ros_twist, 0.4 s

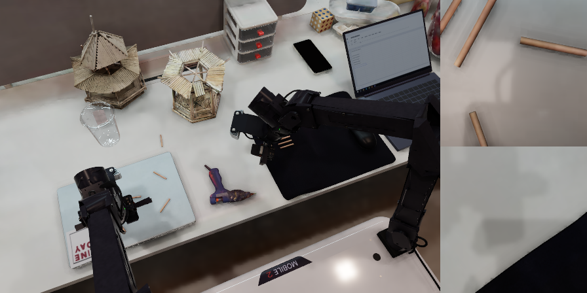R 365 -80 78, 36 13 -92, 79 -56 23, 57. L 296 325 82, 37 2 -93, 0 -100 -2, 22. Camera -69 208 872, 49 -20 -85, -37 -93 0

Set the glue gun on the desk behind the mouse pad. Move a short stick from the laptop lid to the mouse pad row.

right_twist: {linear: {x: -0.149, y: 0.214, z: 0.029}, angular: {x: 0.37, y: 0.03, z: -1.41}}
right_gripper: {position: 0.062}
left_twist: {linear: {x: -0.079, y: -0.001, z: 0.005}, angular: {x: 0.01, y: -0.20, z: 0.46}}
left_gripper: {position: 0.022}
